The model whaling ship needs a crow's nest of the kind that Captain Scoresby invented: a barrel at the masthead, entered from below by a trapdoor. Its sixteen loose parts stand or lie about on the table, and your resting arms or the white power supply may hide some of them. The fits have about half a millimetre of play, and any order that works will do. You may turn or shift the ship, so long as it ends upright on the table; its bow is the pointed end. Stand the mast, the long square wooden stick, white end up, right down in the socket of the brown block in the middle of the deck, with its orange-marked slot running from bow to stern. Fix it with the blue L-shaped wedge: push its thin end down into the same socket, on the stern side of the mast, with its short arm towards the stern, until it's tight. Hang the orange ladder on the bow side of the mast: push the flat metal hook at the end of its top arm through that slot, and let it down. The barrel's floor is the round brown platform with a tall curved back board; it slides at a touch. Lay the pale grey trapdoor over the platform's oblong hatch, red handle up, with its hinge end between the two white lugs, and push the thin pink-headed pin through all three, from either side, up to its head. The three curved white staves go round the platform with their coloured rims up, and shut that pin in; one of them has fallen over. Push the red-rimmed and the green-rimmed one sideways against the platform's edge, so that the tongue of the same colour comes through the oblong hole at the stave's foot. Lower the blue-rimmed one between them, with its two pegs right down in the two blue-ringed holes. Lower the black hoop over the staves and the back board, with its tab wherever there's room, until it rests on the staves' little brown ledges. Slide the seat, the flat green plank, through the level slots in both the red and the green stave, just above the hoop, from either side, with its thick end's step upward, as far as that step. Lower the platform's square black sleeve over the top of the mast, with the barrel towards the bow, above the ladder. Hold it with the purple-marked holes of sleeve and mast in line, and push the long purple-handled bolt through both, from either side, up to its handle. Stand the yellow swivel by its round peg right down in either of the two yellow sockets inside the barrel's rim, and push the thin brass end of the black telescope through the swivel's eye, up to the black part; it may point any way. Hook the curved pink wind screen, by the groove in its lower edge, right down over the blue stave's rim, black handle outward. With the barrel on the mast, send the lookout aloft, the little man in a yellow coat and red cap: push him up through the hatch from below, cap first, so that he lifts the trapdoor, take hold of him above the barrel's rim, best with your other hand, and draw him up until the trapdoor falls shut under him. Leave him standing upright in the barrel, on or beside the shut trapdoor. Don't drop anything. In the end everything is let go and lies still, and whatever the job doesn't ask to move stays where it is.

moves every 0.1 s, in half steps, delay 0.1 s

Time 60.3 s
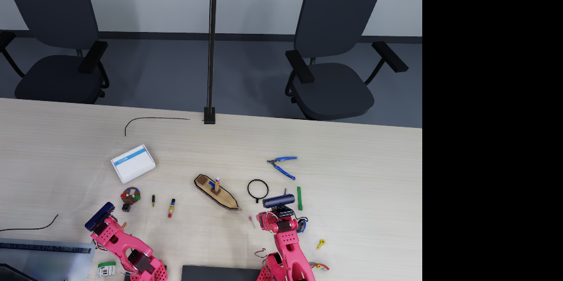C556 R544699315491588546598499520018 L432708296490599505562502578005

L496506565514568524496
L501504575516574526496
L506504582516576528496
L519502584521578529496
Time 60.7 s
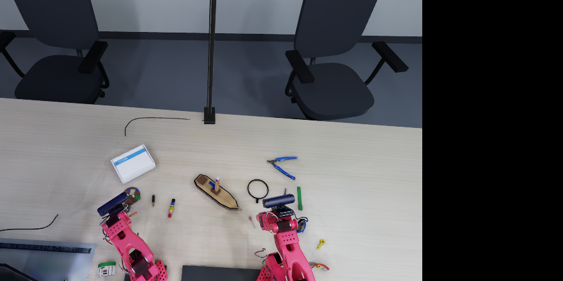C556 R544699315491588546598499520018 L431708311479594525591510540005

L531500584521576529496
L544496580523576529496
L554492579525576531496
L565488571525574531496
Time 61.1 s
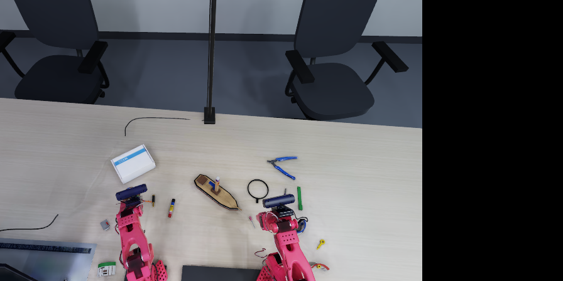C556 R544699315491588546598499520018 L440707329480582554595530488005

L576486565527574530496
L589484555531574532496
L596482544535572531496
L604478531537570529496
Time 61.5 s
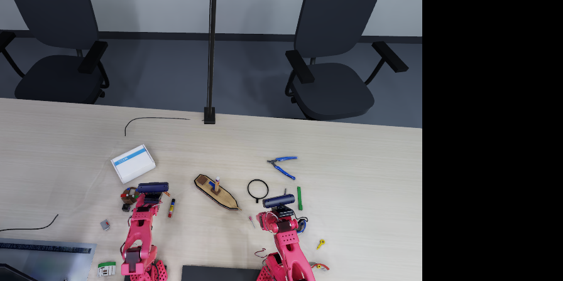C556 R544699315491588546598499520018 L458702342499563578566559453005

L610476520539568529496
L616472505544568526496
L620470490546566523496
L619468470550564521496
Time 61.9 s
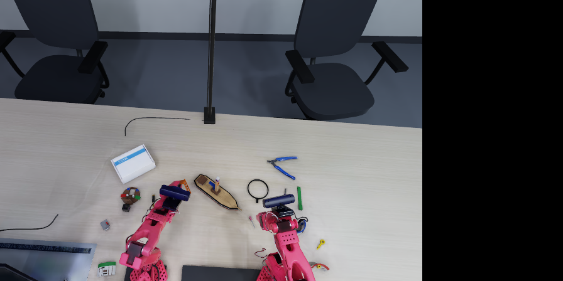C556 R544699315491588546598499520018 L486695343536534587521588457005

L615464457553562518496
L606466450550554513496
L598466449550548507496
L584480463541536502496
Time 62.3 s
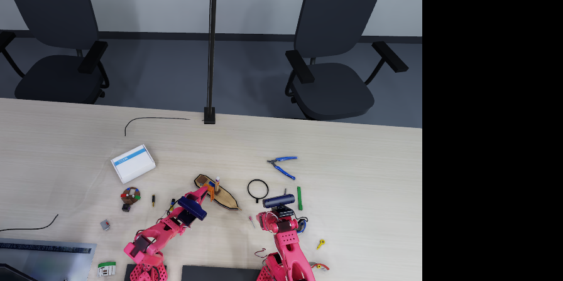C556 R544699315491588546598499520018 L508689333566510575500599487005

L572494479530526500496
L552506496518514499496
L540514510510506497496
L526514512506504497496
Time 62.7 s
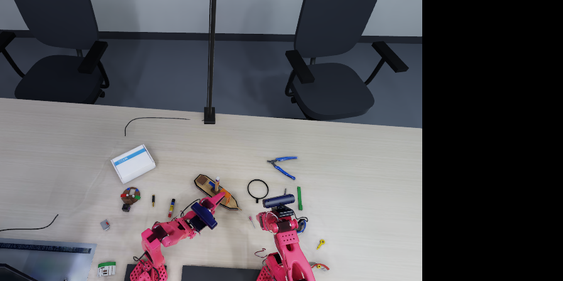C556 R544699315491588546598499520018 L517692332572503569499600497005

L517510508
L511502504
L506496501
L504494499
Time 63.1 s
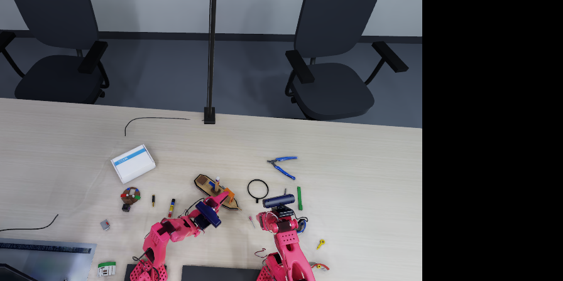C556 R544699315491588546598499520018 L519694333573502569499600498005

L504494499
L504496499
L504494499
L502496498
hold
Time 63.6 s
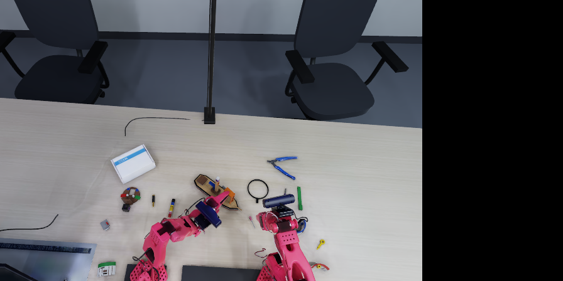C556 R544699315491588546598499520018 L519693333573502569499600498005

hold
L496502501500498498508
L490502503
L487508506498496498500
L489506506
L489504508498496500500
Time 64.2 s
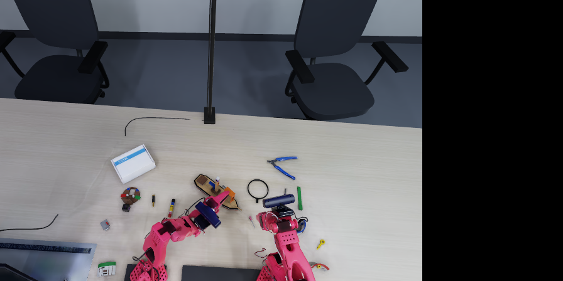C556 R544699315491588546598499520018 L518693334572498569502600501006

L488500512500494498500
L489500510
L489504510498496500500
L488508512496494501500
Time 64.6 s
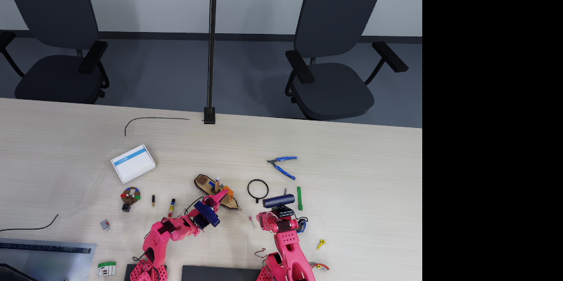C556 R544699315491588546598499520018 L517692335571498570502600501006

L488508512496494501500
L487506510496494501500
L488500512498494500500
L488498512500494498500
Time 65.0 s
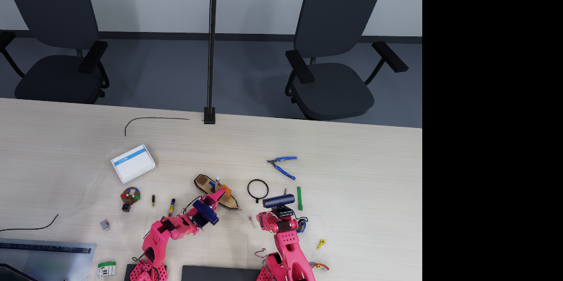C556 R544699315491588546598499520018 L516693336569499572501600500006

L486500512500494498500
L482500515502492500500
L480502515500492500500
L478506515498490500500
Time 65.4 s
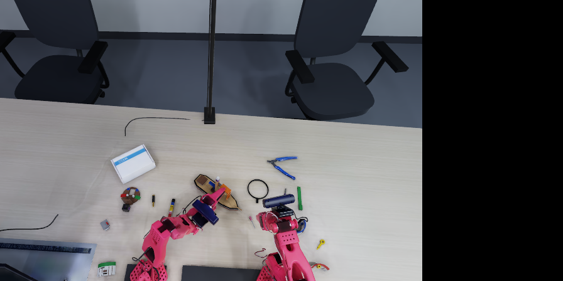C556 R544699315491588546598499520018 L515693336569498573502600501006

L480504515498492502500
L480502515498492500500
L489502508
L489502508
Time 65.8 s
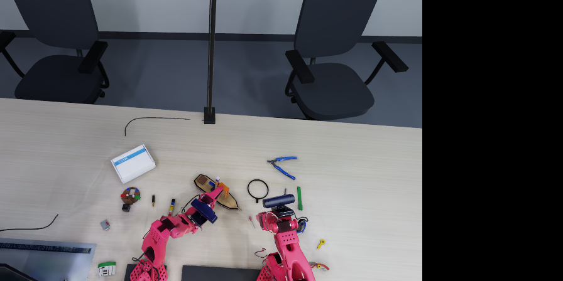C556 R544699315491588546598499520018 L514693338567498574502600501006

L489504508
L489504508
L491502505
hold
L498504500
L498504500
hold
L498500502
L500502502502500500500
L500506502
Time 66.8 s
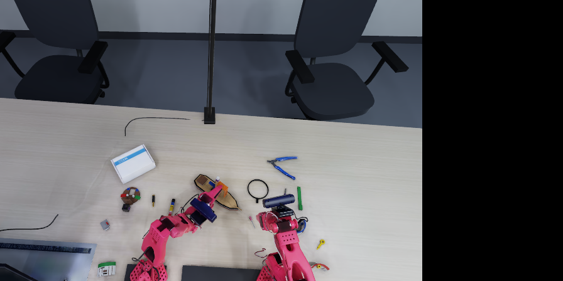C556 R544699315491588546598499520018 L513693338566497575503600502006

L500512502
L500518500497500505500
L498520498493500507500
L498518498493500507500
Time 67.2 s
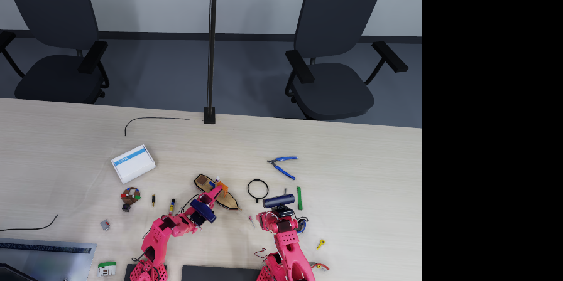C556 R544699315491588546598499520018 L513694338566495575504600503006

L504514497495502505500
L508510497496502503500
L511508492498504502500
L515506490498506502500
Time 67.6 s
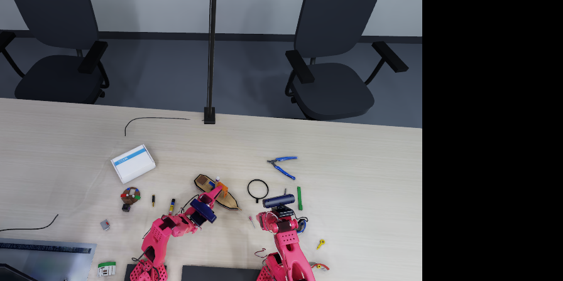C556 R544699315491588546598499520018 L513695338566498575502600501006

L513506490498506502500
L513506490498506502500
L513506492
L511504492
L511504492
L511506492
L509504495
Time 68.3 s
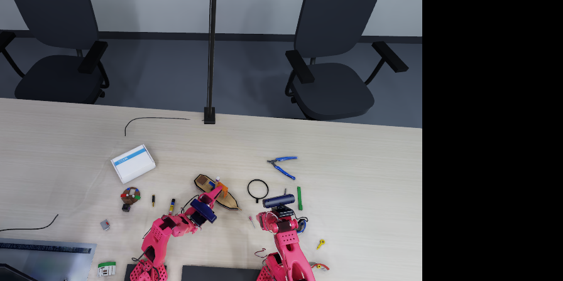C556 R544699315491588546598499520018 L513695339566498575502600501006

L507504493
L505504495
L505502495
L505502495
L503502495
L503502495
L504502497
L504502497
hold
L502502498500500500514
L502502498500500500508
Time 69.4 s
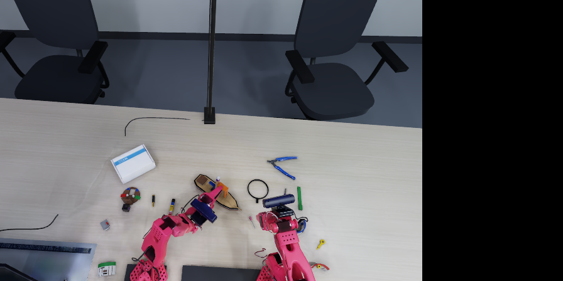C556 R544699315491588546598499520018 L515696337568499573501600500010

L495496505
L491488509504496497500
L493490507
L495494505
L495496505
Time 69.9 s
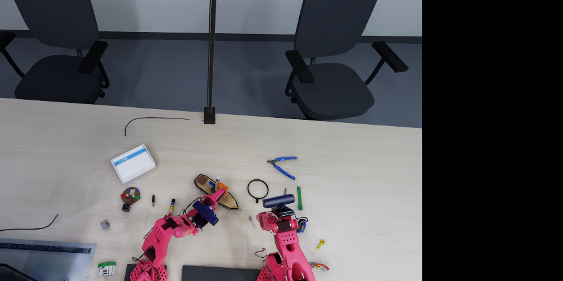C556 R544699315491588546598499520018 L515697337568501573500600499014

L498496502
L495494505500498498500
L489492508500496498500
L486492502502496498500
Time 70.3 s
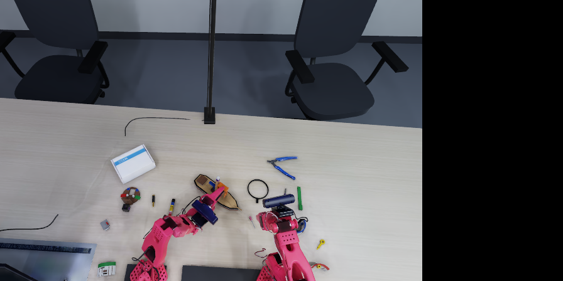C556 R544699315491588546598499520018 L514695338567499574501600500014

L485494494
L480496485
L475496480499498496500
L461500498487490496500
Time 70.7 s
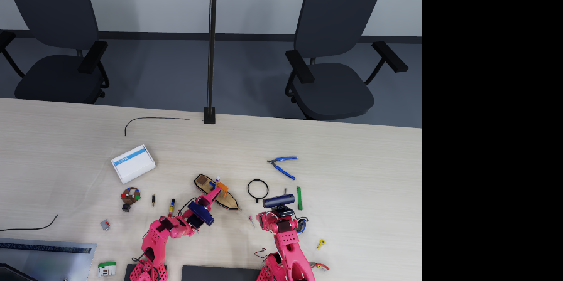C556 R544699315491588546598499520018 L510695335566500575501600500014

L448496520479480495500
L424490536470468488500
L405486540463458483500
L389488529463452479500
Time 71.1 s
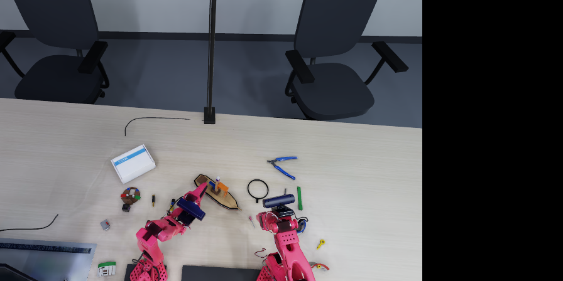C556 R544699315491588546598499520018 L494692342548511587510598482014

L381494516462448475500
L378504494461444469500
L378508480467440467500
L383518463468438464500
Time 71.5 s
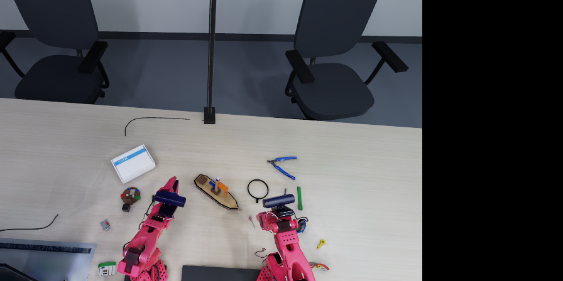C556 R544699315491588546598499520018 L468692342513530595541585467014

L388522452472434462500
L400530440476434459500
L411536430480430459500
L423538433484432460500
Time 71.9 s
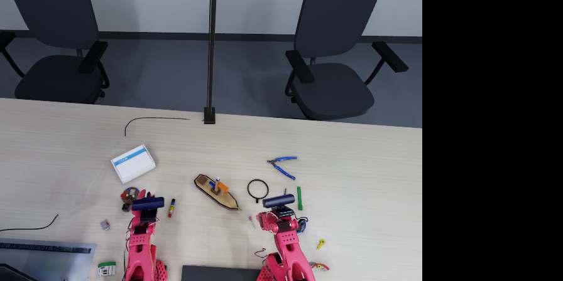C556 R544699315491588546598499520018 L445697329479548585576563484014

L434536437488434461500
L442526452497438468500
L444516464504444471500
L446512474506448475500
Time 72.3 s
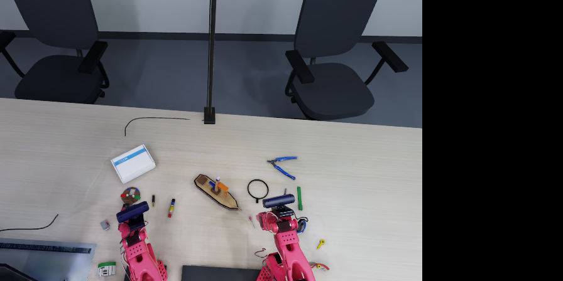C556 R544699315491588546598499520018 L432704318457560567589541520014

L445510484509452478500
L442510488511454482500
L442514488512456484500
L452516487512462488500
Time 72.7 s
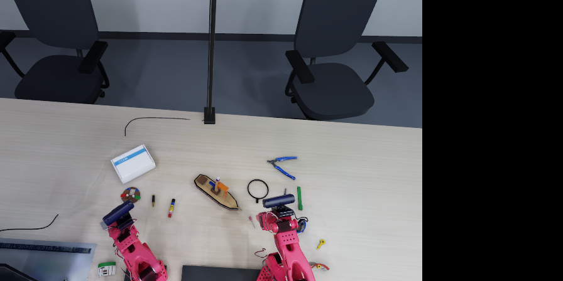C556 R544699315491588546598499520018 L420708314445564553581527551014

L459516486511468490500
L470512490507478493500
L479506495508486497500
L490502498506492499500
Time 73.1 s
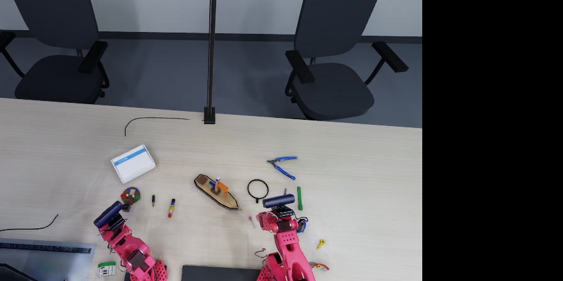C556 R544699315491588546598499520018 L414711312440565547573520565014

L494500501
L496498503
L498498502
L496496503
